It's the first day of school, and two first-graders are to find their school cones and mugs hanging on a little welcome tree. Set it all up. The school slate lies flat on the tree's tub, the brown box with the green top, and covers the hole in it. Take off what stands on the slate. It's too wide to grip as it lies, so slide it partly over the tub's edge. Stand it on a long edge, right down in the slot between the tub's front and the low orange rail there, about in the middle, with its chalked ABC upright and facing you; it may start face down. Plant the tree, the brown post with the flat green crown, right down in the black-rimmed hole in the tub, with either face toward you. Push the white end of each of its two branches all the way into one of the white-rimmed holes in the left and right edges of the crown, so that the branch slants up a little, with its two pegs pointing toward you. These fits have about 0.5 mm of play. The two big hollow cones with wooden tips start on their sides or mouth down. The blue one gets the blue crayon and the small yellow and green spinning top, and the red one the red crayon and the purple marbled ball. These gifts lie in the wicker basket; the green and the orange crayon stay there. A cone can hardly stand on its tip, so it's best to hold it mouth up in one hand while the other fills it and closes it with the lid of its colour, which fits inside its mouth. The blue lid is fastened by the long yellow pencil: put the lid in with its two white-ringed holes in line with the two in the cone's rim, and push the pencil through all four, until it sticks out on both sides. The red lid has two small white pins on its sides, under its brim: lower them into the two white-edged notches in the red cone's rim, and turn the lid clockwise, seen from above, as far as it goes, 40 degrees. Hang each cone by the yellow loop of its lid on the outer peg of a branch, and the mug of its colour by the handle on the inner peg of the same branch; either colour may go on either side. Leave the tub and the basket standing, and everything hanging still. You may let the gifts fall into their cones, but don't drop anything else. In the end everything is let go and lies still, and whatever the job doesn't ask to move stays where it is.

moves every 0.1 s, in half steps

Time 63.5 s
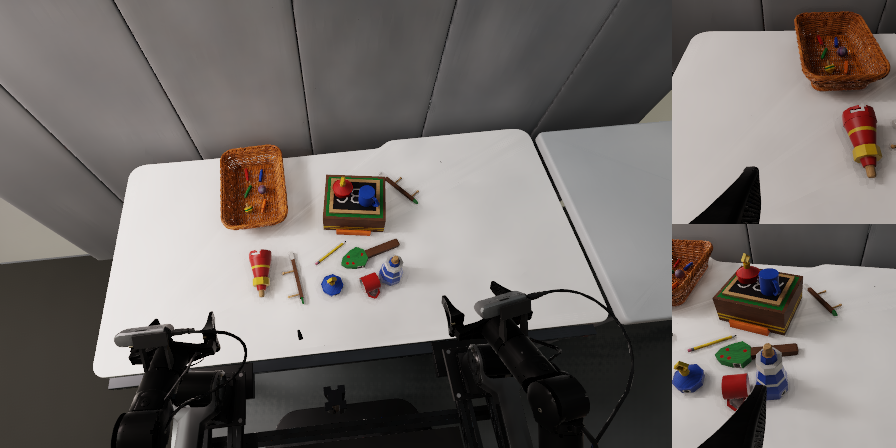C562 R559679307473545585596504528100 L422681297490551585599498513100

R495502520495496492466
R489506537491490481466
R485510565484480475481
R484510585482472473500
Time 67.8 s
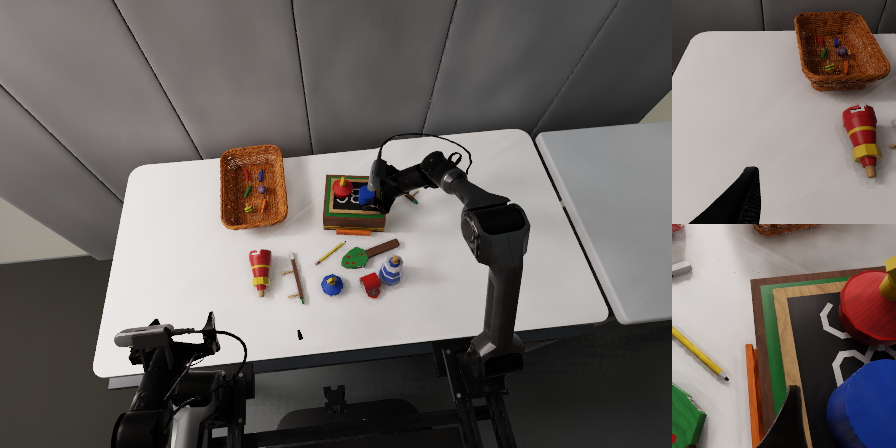C562 R514721386429569514520501598067 L422681296490551585599498513100

R499504512
R503502512
R503502510
R503502510504502498464
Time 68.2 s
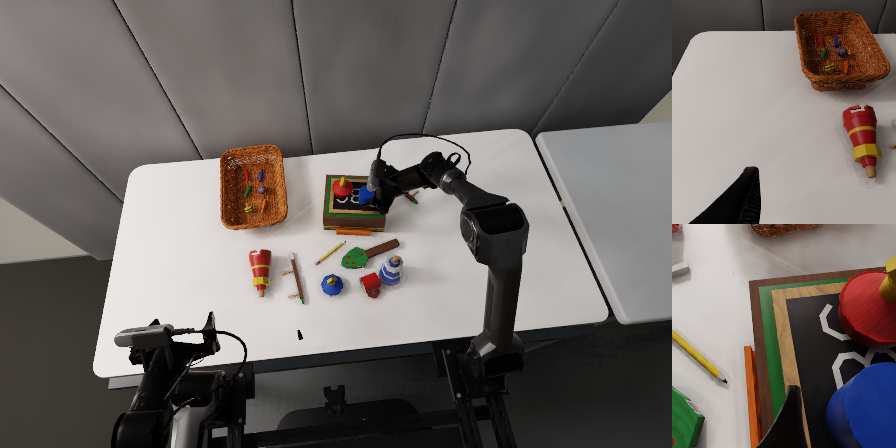C562 R514722387429569514520501598059 L422681296490551585599498513100

R503502510504502498464
R503500508502502498480
R502500506502502498488
R502500504502502498488
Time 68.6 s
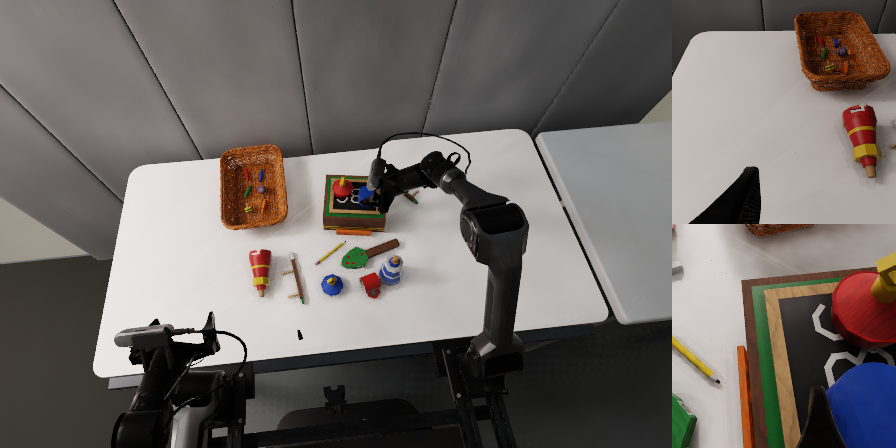C562 R514722388429569516521499598043 L422681296490551585599498513100

R502502502500500498488
hold
hold
hold
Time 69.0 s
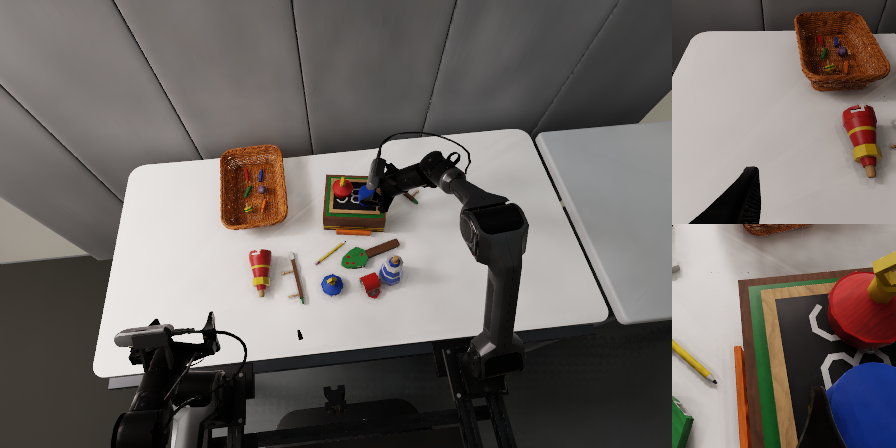C562 R514722388430569516521498598043 L422681296490551585599498513100

hold
hold
R500488498 L513498519494512500460
R500474498 L525496536488522497460
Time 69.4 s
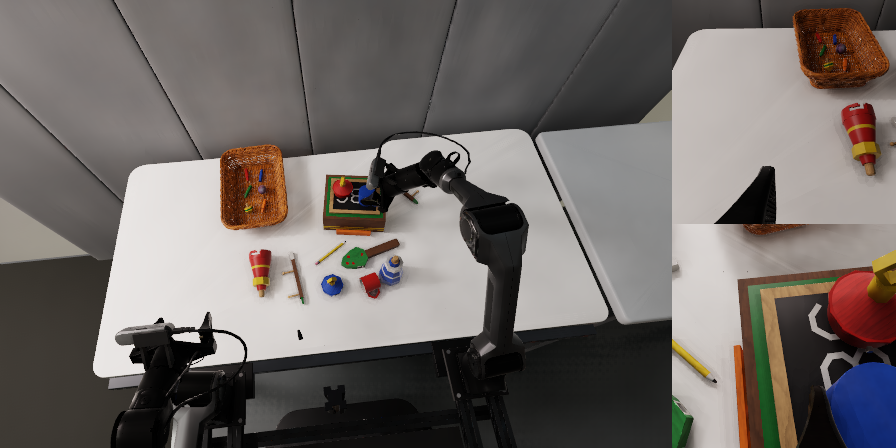C562 R514722388430570516521499598043 L423682297492554584599498511076

R508458499500508500490 L549496564480538499460
R514442499500518502490 L568492581478546496473
R536448503500542502490 L585494593474546500486
R557464510500562500490 L593498595474542502500
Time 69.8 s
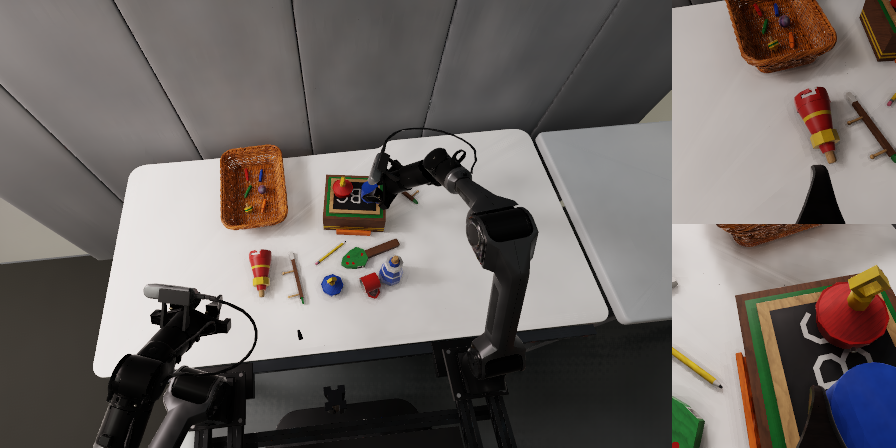C562 R517715388433571524533499594043 L434683309512568573599497486040

R585494512498584500490 L595498597476534504500
R603512516498598500490 L599500596478530504500
R617528513498604502490 L597504603479520506500
R626538509498606502490 L594508609479516508500
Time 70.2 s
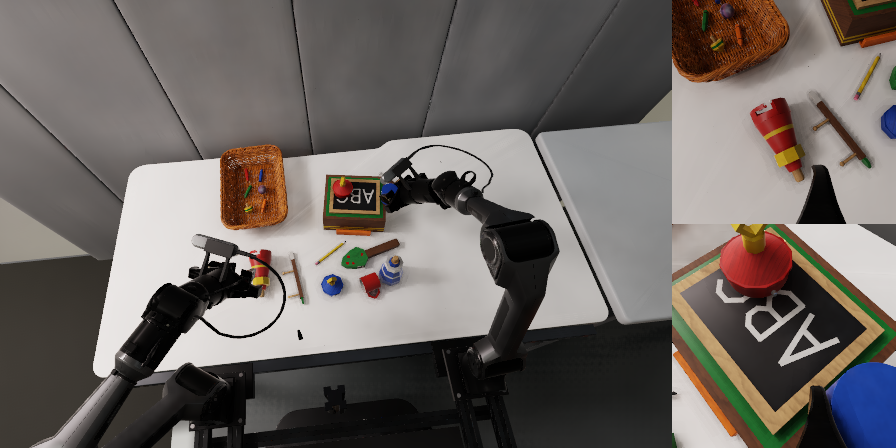C562 R532719388455573551575499566043 L449685325520579557596497471039

R632542502498608500490 L593514619481510509500
R637546498498608500490 L593516623483506509500
R641542492502608500490 L591520627487502507500
R641538488506606500490 L587522629492500505500
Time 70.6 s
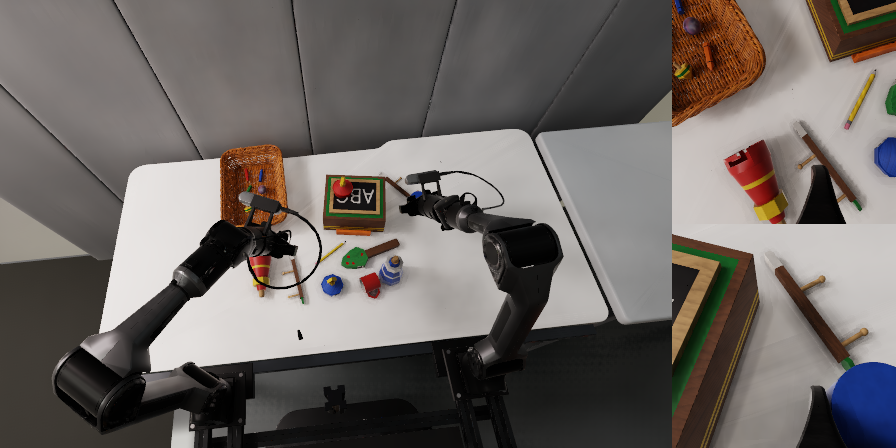C562 R553728389493574566599498513043 L464689345517587547595499468039

R638538484508600501490 L583526629494498506500
R632540482510594501490 L581530628496496506500
R604544482510574501490 L581534624498496504500
R579546486508556501490 L581536622500494502500
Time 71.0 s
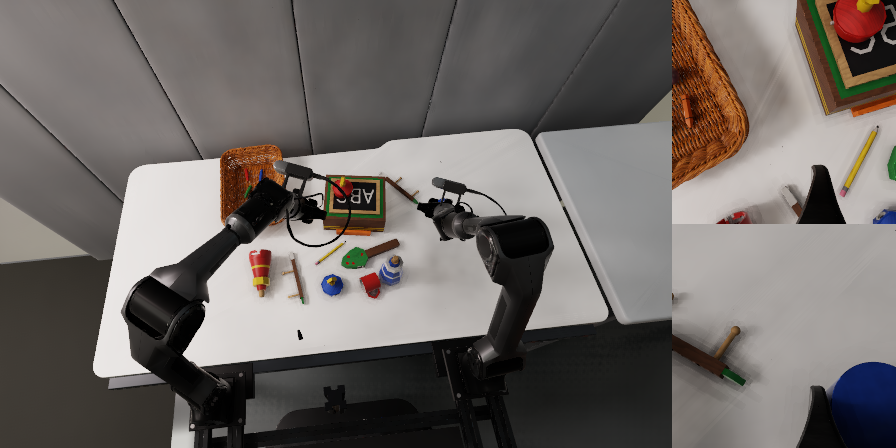C562 R571735387525571565594499465043 L478695367514588545595500470039

R547544489506532498490 L583540619
R525540494504514498490 L586542615504494500500
R512528497 L583542602506494498500
R508518497 L580542590506494498500
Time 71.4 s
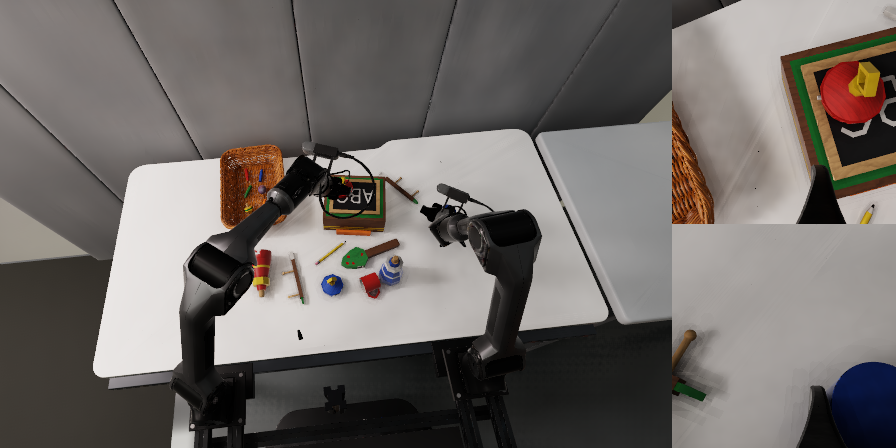C562 R575741387531570564590500456043 L491703387513587547596500473039

R508508497 L563532565506496498500
R508502497 L549524546
R508502495498502496523 L528512522
R509502493498502496523 L515502509
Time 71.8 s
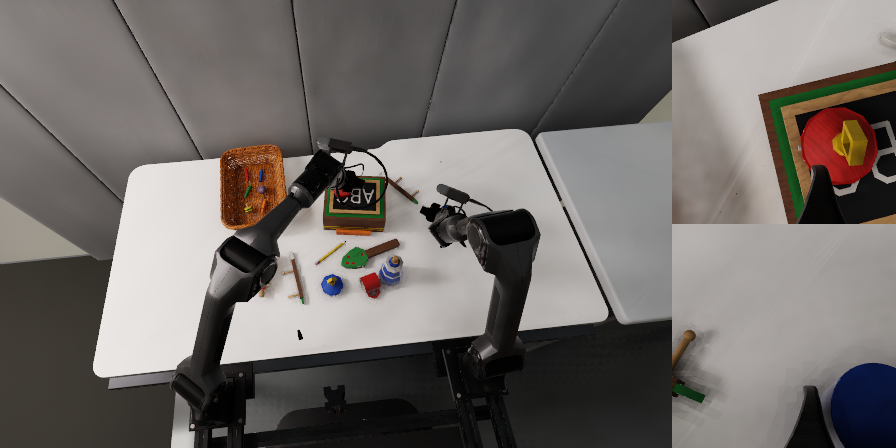C562 R575741387531570564590500456057 L498708395513587548597500475039

R503492486498502498515 L508496501
R498484478 L506494500
R490470471 L506496500
R482456467 L506496500
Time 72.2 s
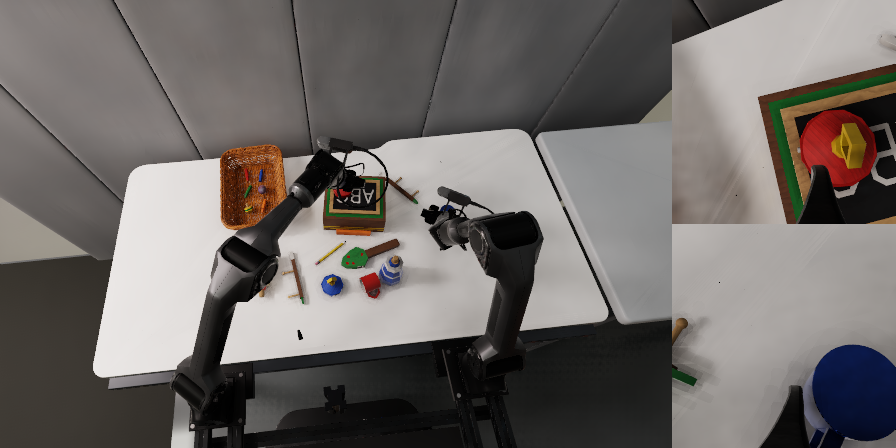C562 R575739383532571563590499455065 L498708395513586549597500475039

R482458469 L506498498
R486464475 L504500498
R491476485
R494484494
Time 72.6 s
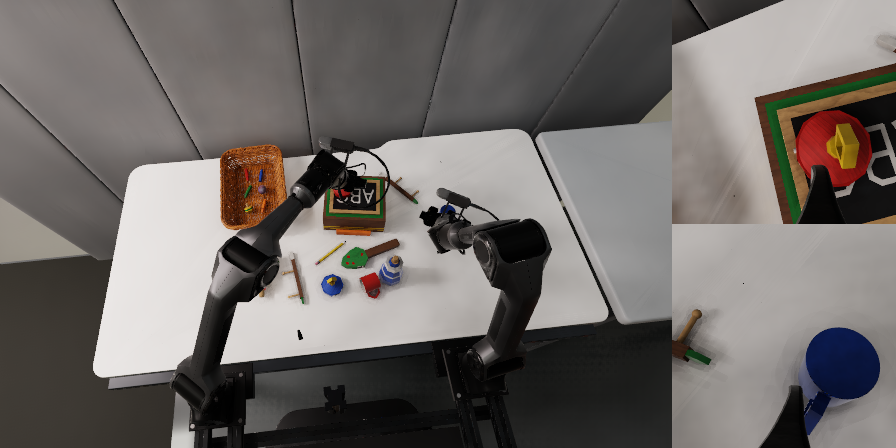C562 R573735379533570563589499455065 L499708395513586549597500475039

R496490498
R498492500
R498492500
R498492500
R498494500
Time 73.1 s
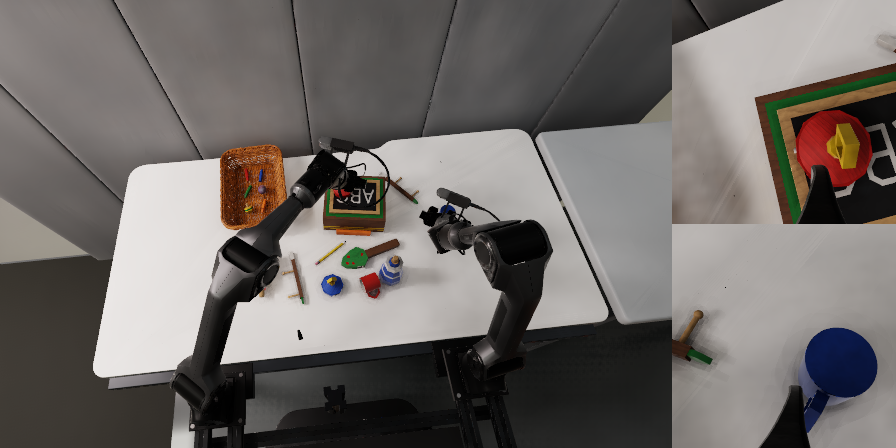C562 R573734379533570563589499455065 L499708395513586549597500475039

R498496502
hold
hold
hold
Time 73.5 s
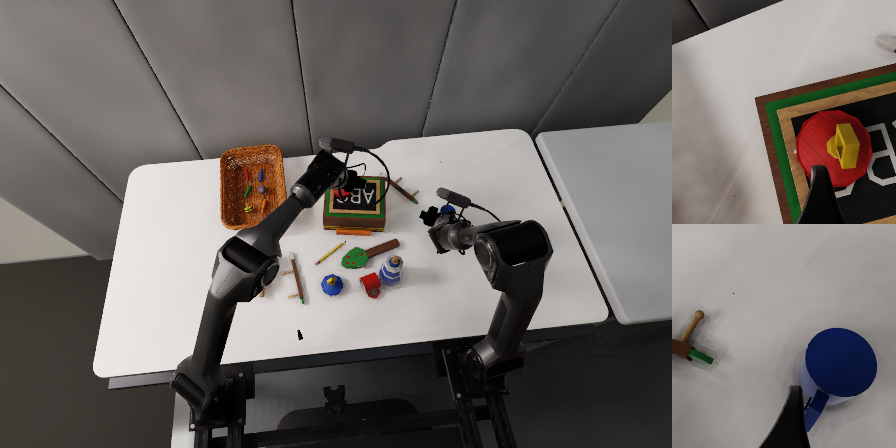C562 R572734379533570563589499455065 L499708395513586549597500475039

L501512508500498498500
L503524514500496498500
L504538522500494498500
L504544528502494498500
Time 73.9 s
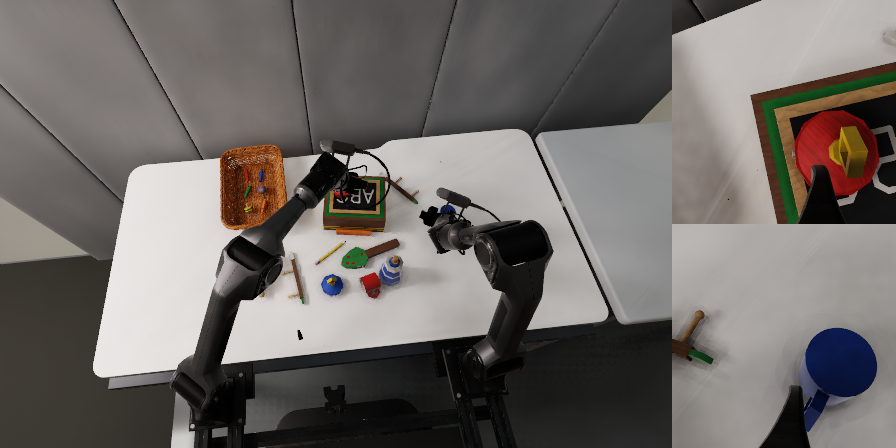C562 R572734379533570563589499455065 L500713396512587548597500476039

L502538530502494498500
L500528528
L496514524
L495504518
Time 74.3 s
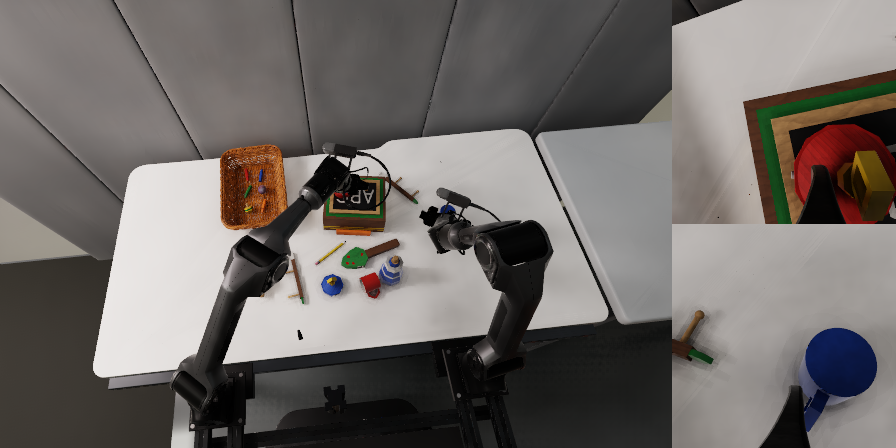C562 R572734379533570563589499455065 L501718399511587548598500478039

L493500512
L493498510
L493498508502500500467
L493498508502500500467
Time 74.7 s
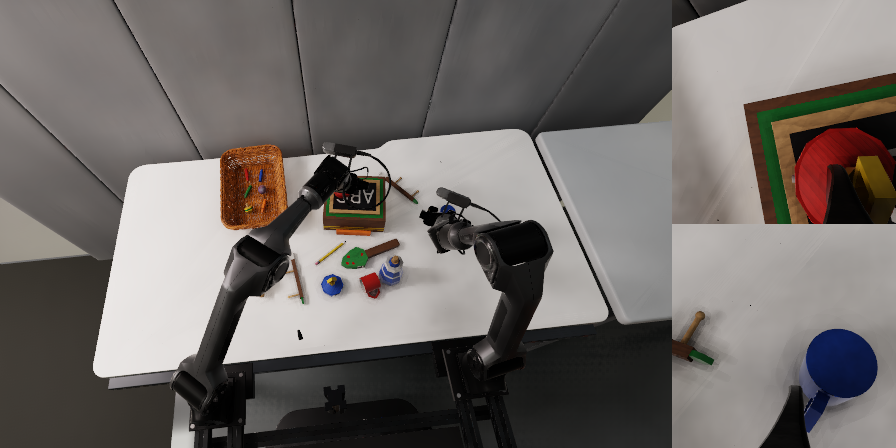C562 R572734379533570563589499455065 L501718399511587548598500478020

L493498508502500498482
L495498508502500498493
L496498506502500500493
L500498500500500500493
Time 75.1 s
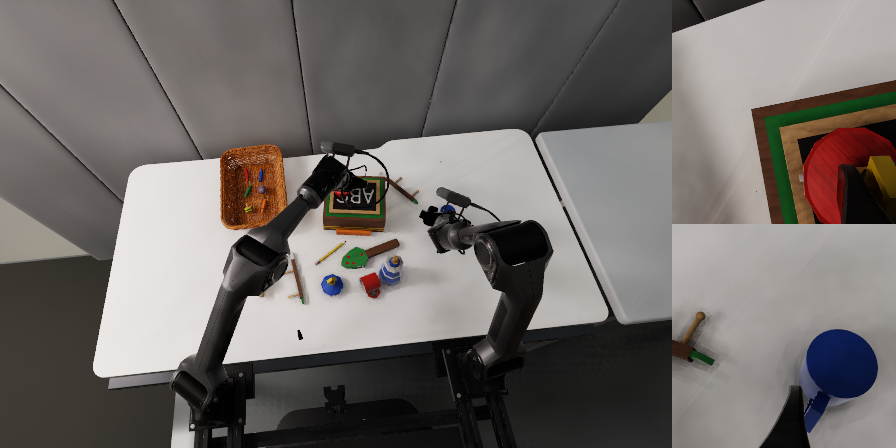C562 R572734379533570563589499455065 L500718400511586549598500479015

hold
hold
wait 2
R483494507498482502460 L500486500
R467488516494464504460 L500472500
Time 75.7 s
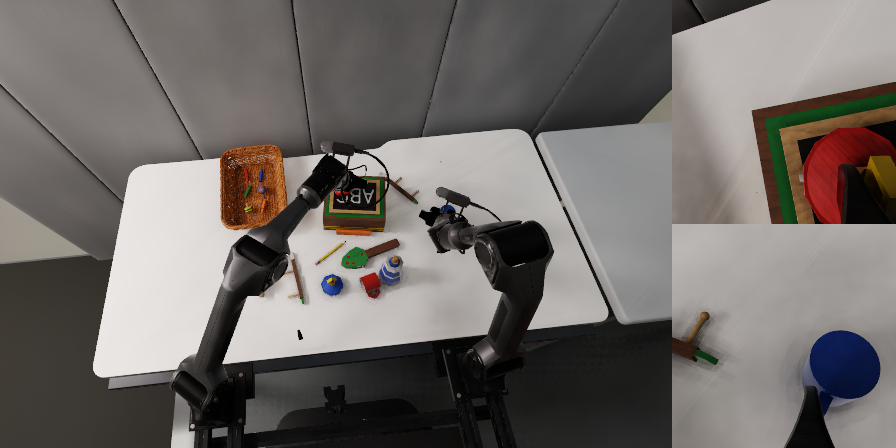C562 R571733380530570565591499459041 L500717401511586550598500479015

R429478535492434503460 L484462499498494500490
R404470549490416501476 L468460496496486500490
R379462563494404498489 L428470497492470499490
R367460568496398494500 L396472500492454499490
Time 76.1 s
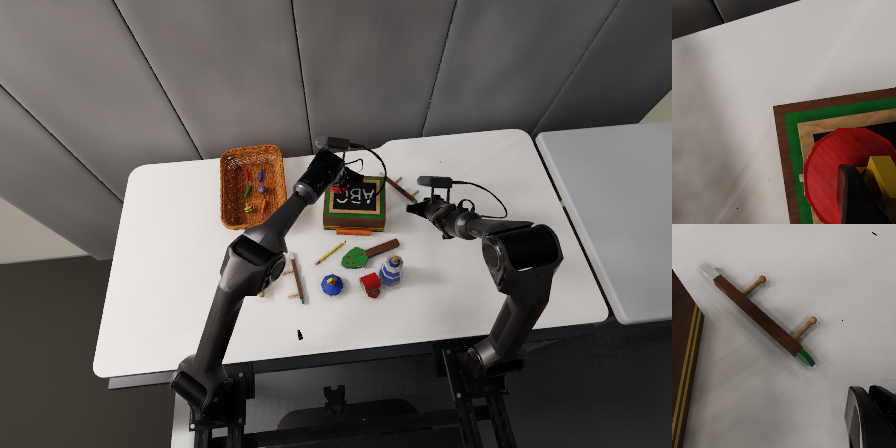C562 R555726389499572570600500502004 L495712400507587549599499487015

R363462566499398486500 L360482498492442499490
R363472560499396480500 L338492494494436500490
R368484550502398472500 L331494485496434498490
R370488542504398468500 L335488484502436496490
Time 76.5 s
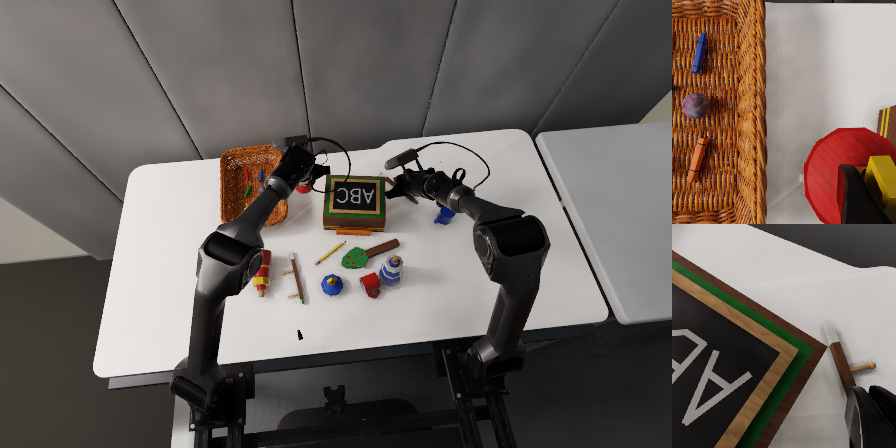C562 R534719402467571563583490555004 L469711399490589544598500522015

R379498531505398460500 L341484476506440494490
R390506524505400456500 L344482470510442495490
R411516515508406448500 L347484460512442495490
R425524508508408444500 L347486454512442495490
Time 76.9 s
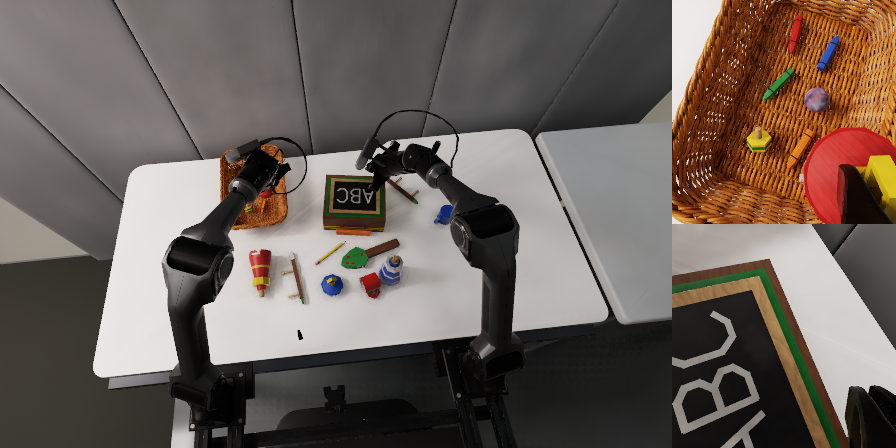C562 R516717408454576546537469588004 L443709393477588542585496553015

R448532504508416440500 L352492445512442495490
R466536501509422438500 L354498437512444495490
R486536499506440448500 L359510427512444495490
R498532496503456456500 L363520422510442495490
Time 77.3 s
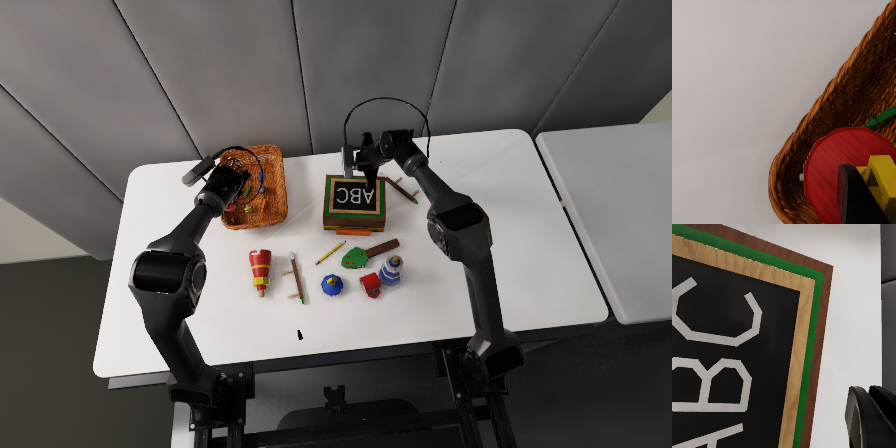C562 R509719411460585534488458590004 L419709382466586538564491577015

R507526492500476472500 L375542423504442496490
R511520493497490484500 L387560425498442498490
R509518493494496494500 L410584441492448501490
R509516493494498496500 L429600455486454505490
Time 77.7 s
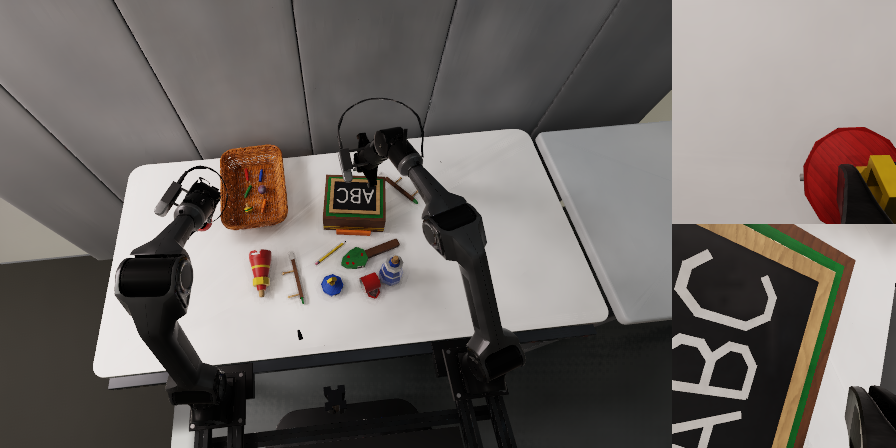C562 R510720411464587533478458588004 L401719371457586525537491593015

R509516493494500496500 L456606473483466507490
R509516493494500496500 L473602480483478507490
R506514494 L485574489490488505490
R506510496 L488552495496492504490
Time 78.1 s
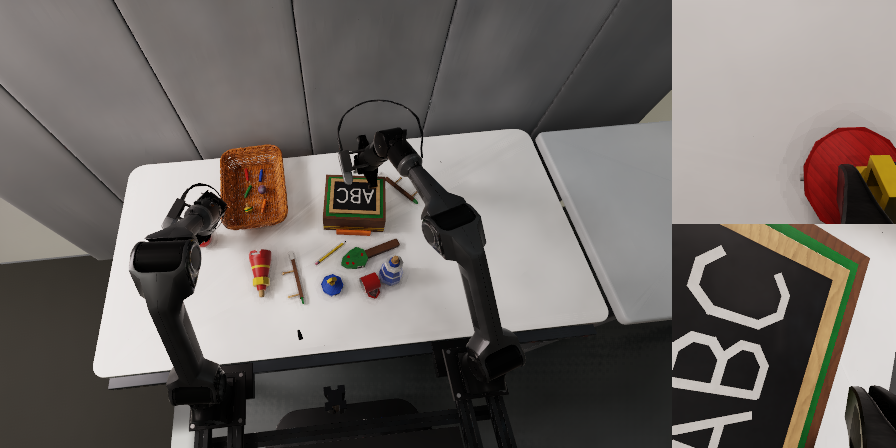C562 R510722410465589531477460589004 L397735367452587513526500597015

R504504500 L492528499
L494516502
L494508500
L496506498
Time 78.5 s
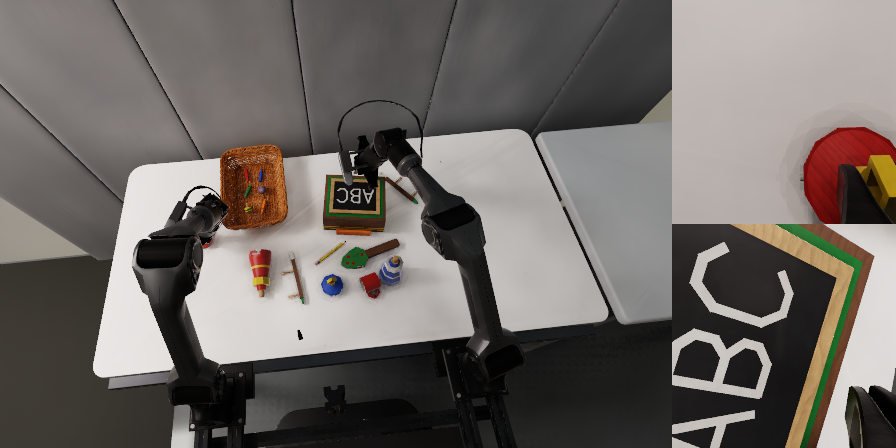C562 R510722410466589531477460589004 L397737368452587513525499597015

L496504498500500502525
L496502498500500502525
L502492494498498502518
L507482490
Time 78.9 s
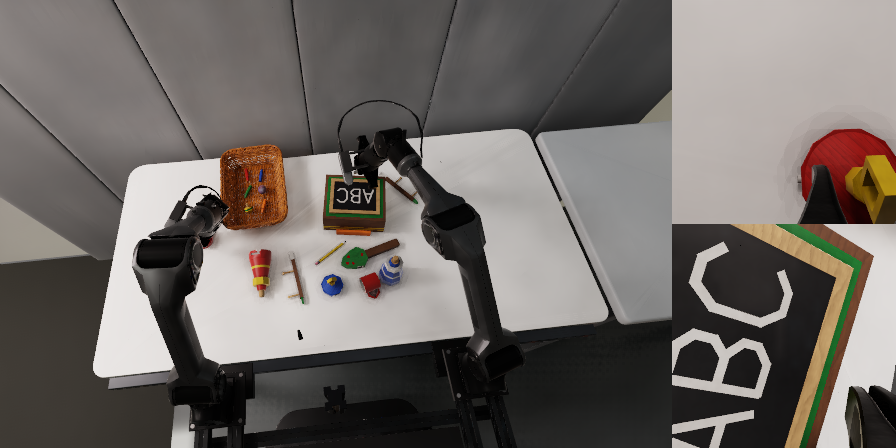C562 R510722410466589531477460589004 L397737368452587514526499597039

L517464487
L527450486
L529452486
L525460486
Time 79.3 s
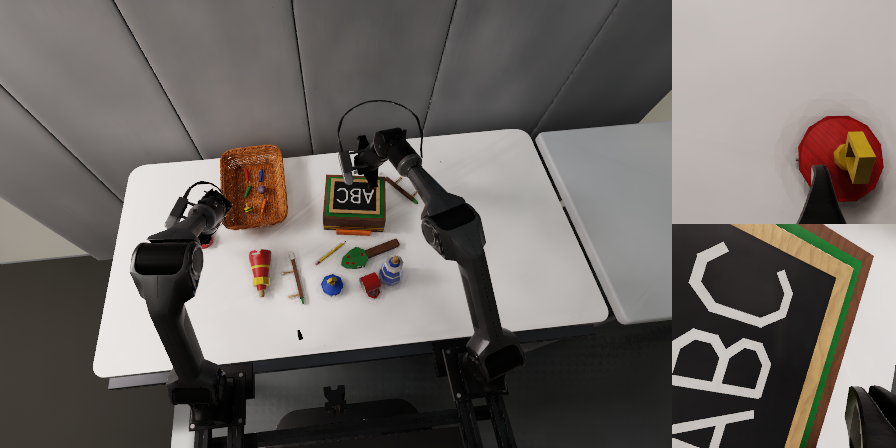C562 R510722410466589531477460589004 L400731367451586514525499597039

L515474489
L509486491
L504492494
L504494494
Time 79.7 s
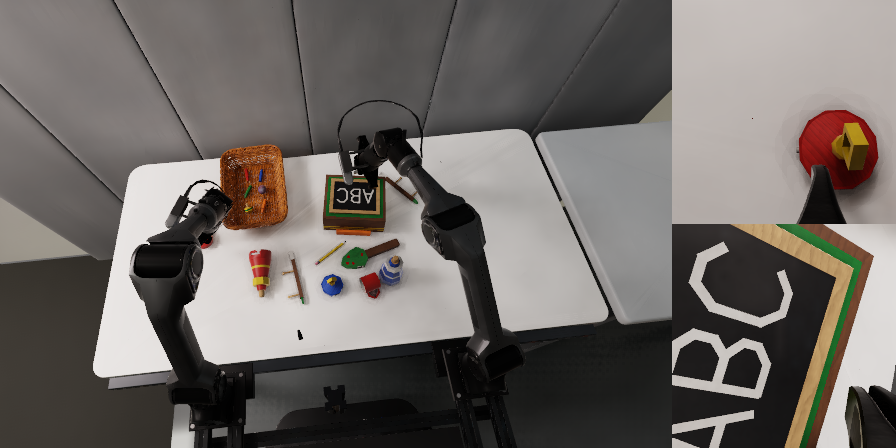C562 R510722410466589531477460589004 L401729367451586513525499597039

L504494494
L504494494
L502494496
L502496498
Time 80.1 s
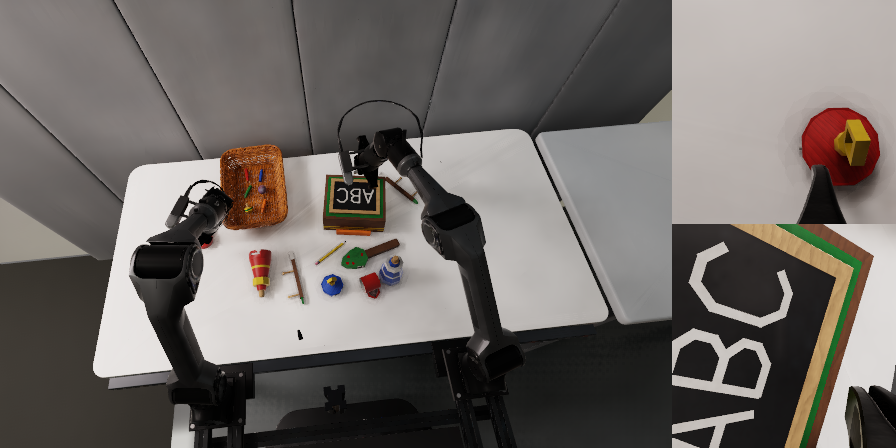C562 R510722410466589531477460589004 L402728366451586512524500597039

hold
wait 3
R500508500
R502516500
R502528500
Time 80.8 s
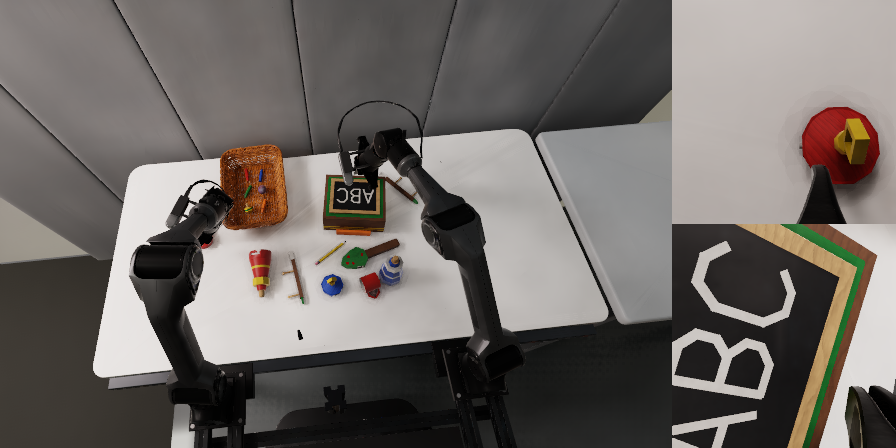C562 R510723410466589530477461589004 L402728366451586512524500597039

R502538500500502500500
R500534502
R500528502
R500516500
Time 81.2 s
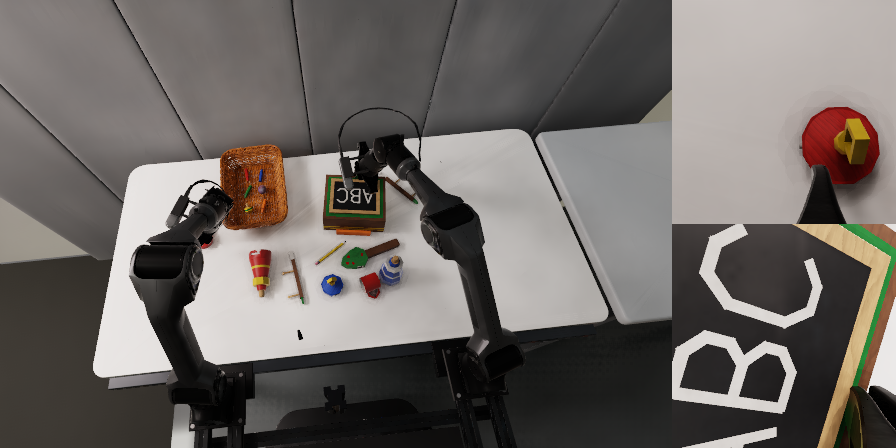C562 R511728409467590530477462590004 L402728366451586512524500597039

R498508496
R497506486
R498506476
R497506466
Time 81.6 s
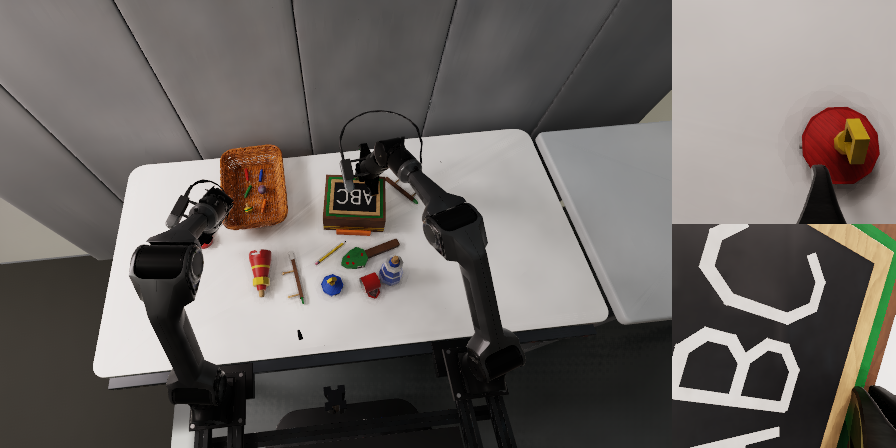C562 R512728408467589532478460589004 L402728366451586512524500597039

R493506455
R492506451
R491508455
R493506463
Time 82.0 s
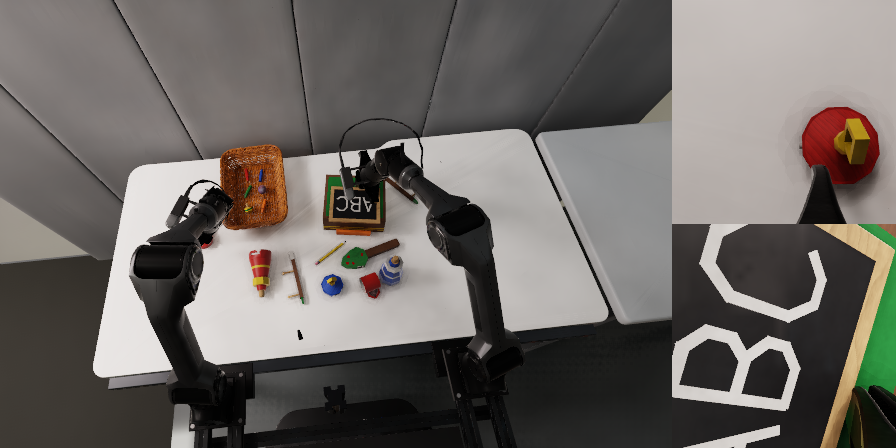C562 R511728402467589532477460589003 L402728366451586512524500597039

R492506469
R494506471
R494506471
R494506471
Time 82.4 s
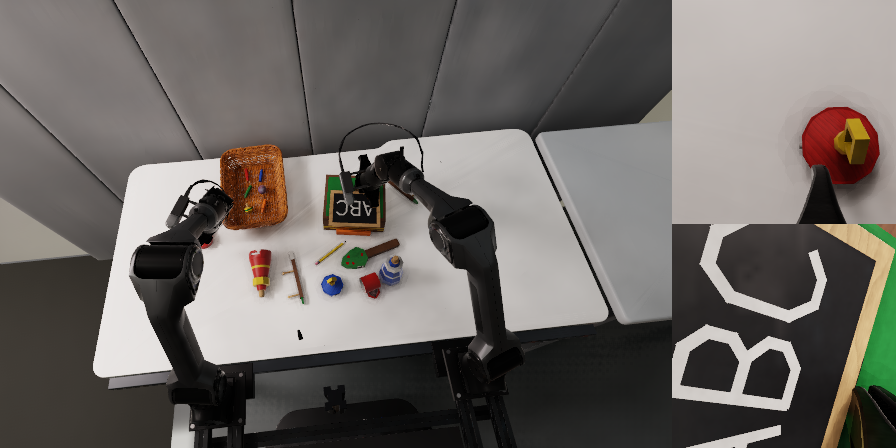C562 R511728399467589532477460589003 L402728366451586512524500597039

R494506473
R494506473
R496504480
R497502486
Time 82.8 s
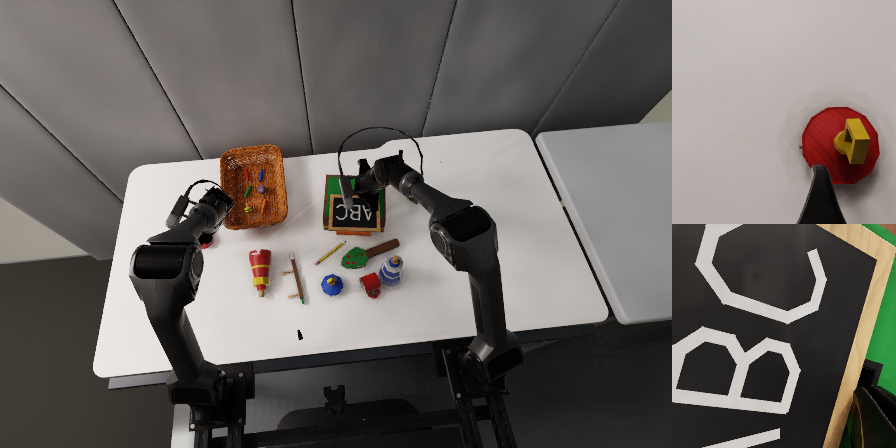C562 R511729396467589531477460589003 L402728366451586512524500597039

R497502492
R496502494
R496502494
R496502494
R498502494
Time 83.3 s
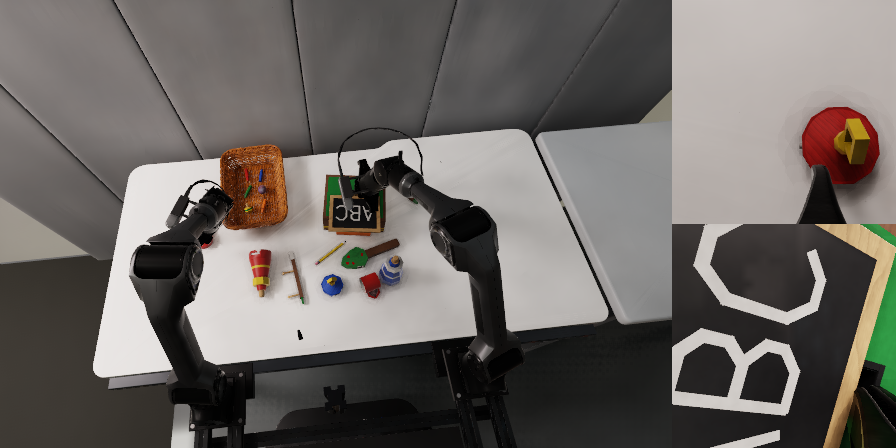C562 R511729395467589531477460589003 L402728366451586512524500597039

R498500496
hold
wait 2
R500490502
R498482506
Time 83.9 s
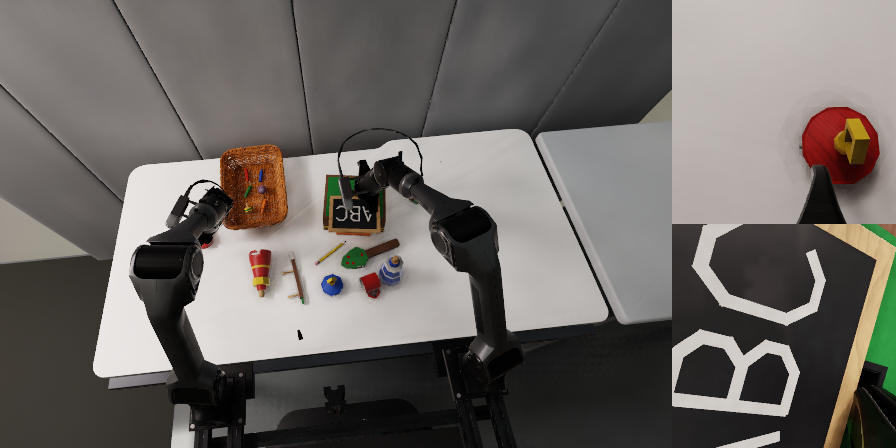C562 R511729395467589531477461589003 L402728366451586512524500597039

R497468512
R497454518
R495456512502502500500
R496464502500504498500
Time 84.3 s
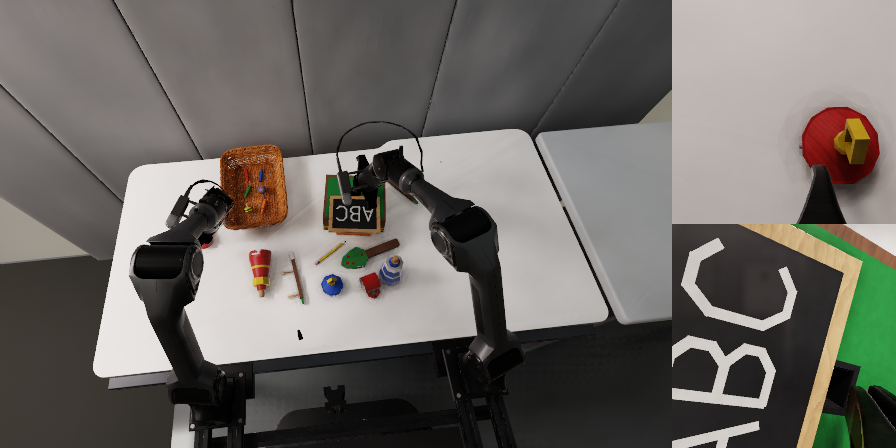C562 R509725395466589530479462590003 L402728366451586512524500597039

R488472471497512488537
R478472446498518480537
R476472420502530470521
R481476406507540464500
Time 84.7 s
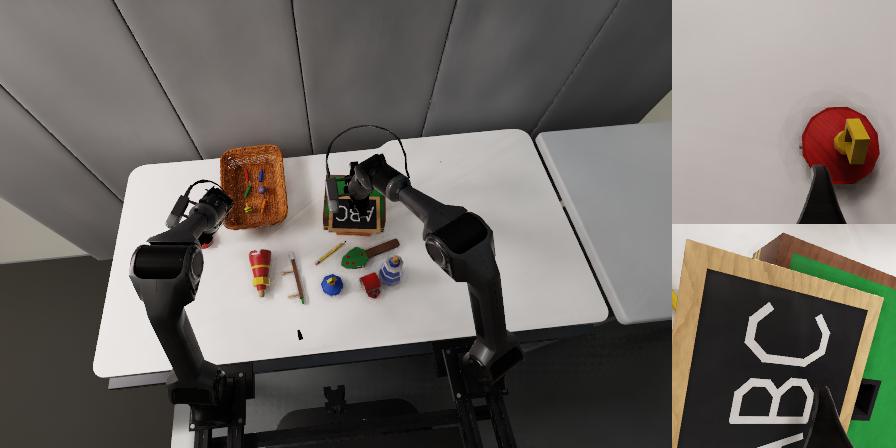C562 R505721385481593531485466593039 L402728366451586512524500597039

R493478411521548463500
R502478424533550464500
R503480438548546472500
R500484448560542476500
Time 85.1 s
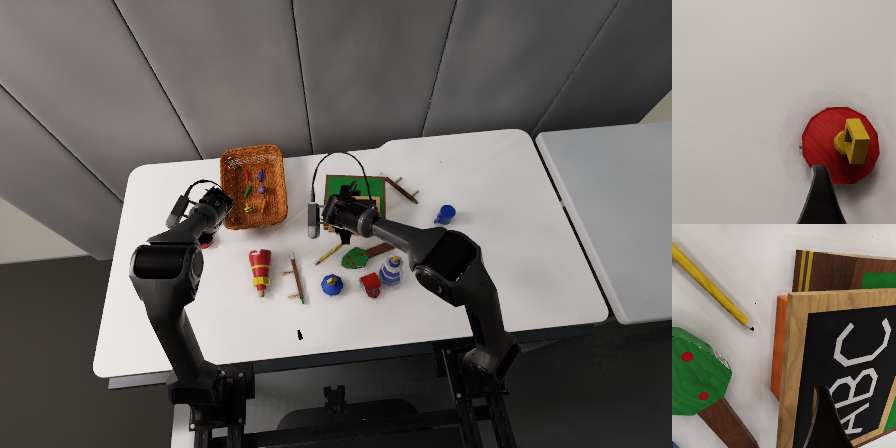C562 R503720369508587548499452588039 L402728366451586512524500597039

R492496451565528485500
R481506454567516491500
R479516464555504494500
R480520474542498497500
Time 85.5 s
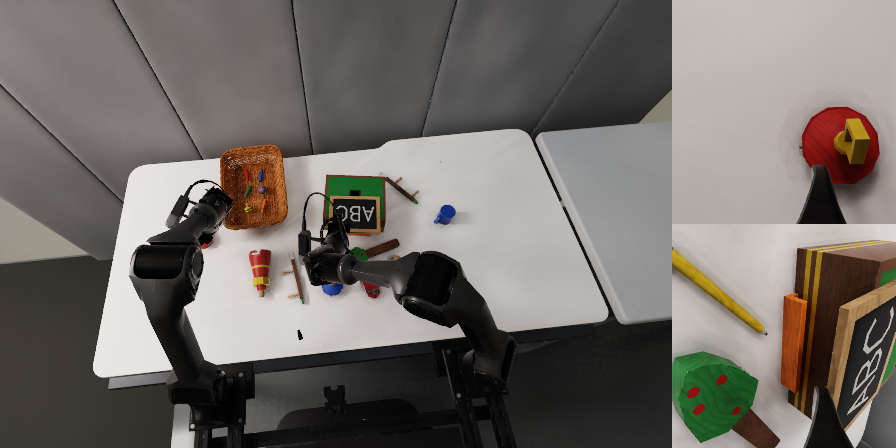C562 R500723360517568571502427569039 L402728366451586512524500597039

R489510491526498498500
R498500504514500499500
R501494510508500499500
R503494510506500496500
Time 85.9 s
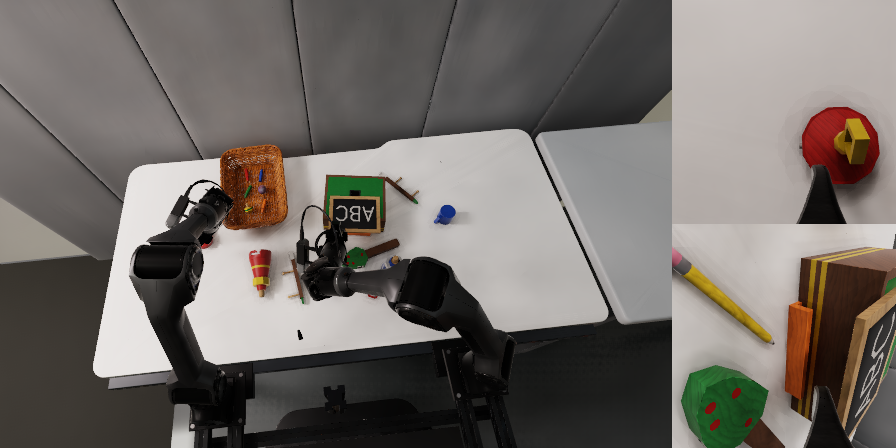C562 R499724358516563576502423564039 L402728366451586512524500597039

R503494510506500496500
R503494510506502496500
R503496508
R502496506
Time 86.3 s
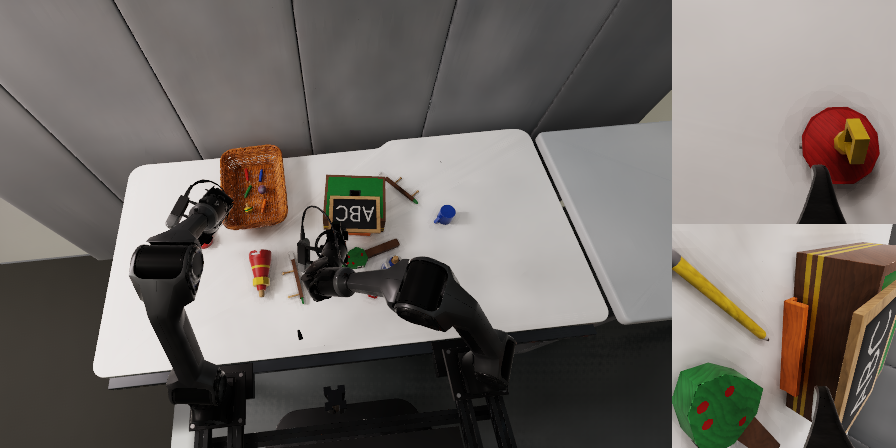C562 R500724359518561577501422562039 L402728366451586512524500597039

R498496504
R496496502
hold
hold
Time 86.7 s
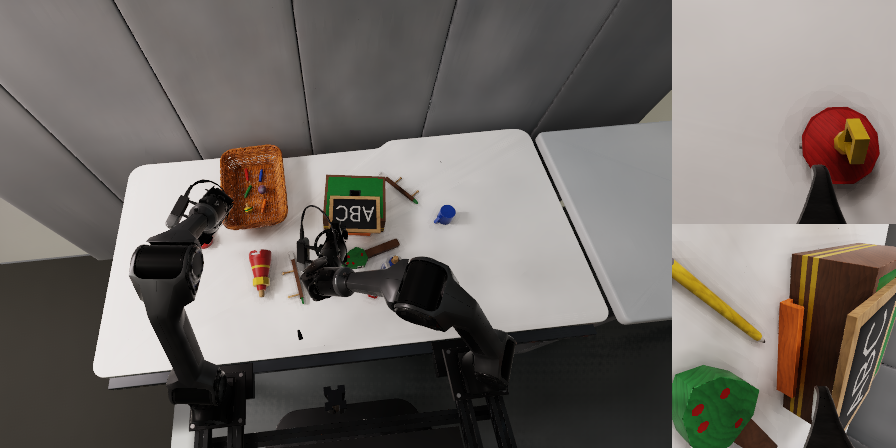C562 R499723359518561577501421562039 L402728366451586512524500597039

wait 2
R501506510
R502510520
R505518535
R507524545
R505526542
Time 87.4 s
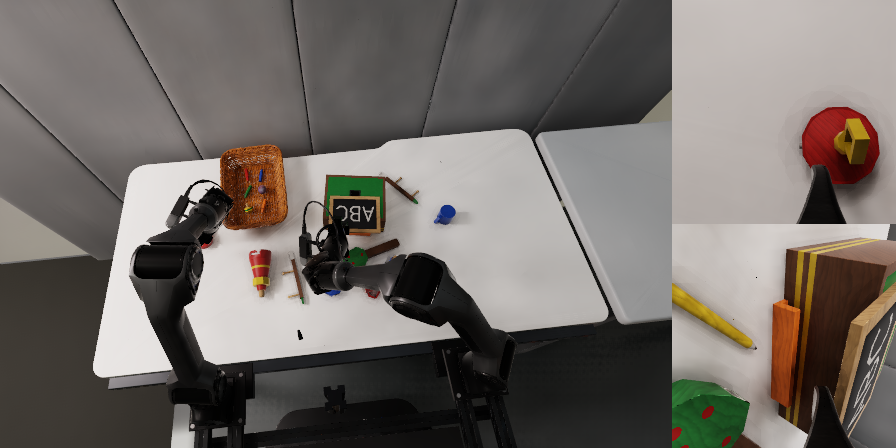C562 R501726365519560578501421561039 L402728366451586512524500597039

R501524538
R498514526
R495506516
R495490510500496502480
